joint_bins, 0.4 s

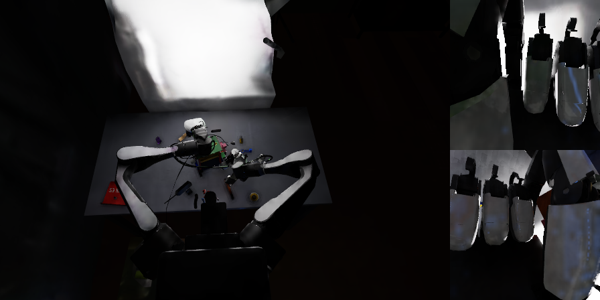R joints -37 -75 50 -78 -61 95, 385 -49 28, 28 85 -45, -75 48 45, 0, tips 40 85 66, 40 60 72, 24 76 9, 40 74 -4, 55 73 -17. L joints 9 -89 62 -109 -85 148, 477 48 140, 20 -46 -86, 93 37 1, 13, tips 33 -90 70, 32 -50 72, 19 -71 12, 33 -72 -1, 47 -71 -13. Camera -169 -33 1194, 48 -3 -88, -4 -100 1

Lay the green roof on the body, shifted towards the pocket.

128 128 128 128 128 128 0 128 128 128 128 128 128 128 128 128 128 128 128 128 128 128 107 148 109 121 141 155 92 128 123 130 128 132 130 128 128 128 128 128 128 128 128 128
